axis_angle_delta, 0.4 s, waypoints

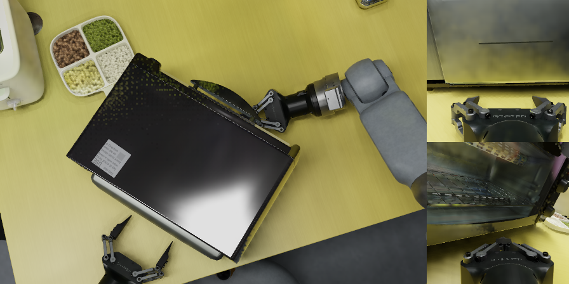R 436 15 20, -25 92 -29, 89 34 31, 0. L 207 164 13, 84 -46 -29, -48 -88 0, 99. Camera 148 35 1146, 21 1 -98, 6 -100 0

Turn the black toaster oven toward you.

right position: -0.4 1.2 -0.6; rotation: -0.80 -0.33 0.50 0.1
left position: 1.0 -0.4 -0.4; gripper: 9.9
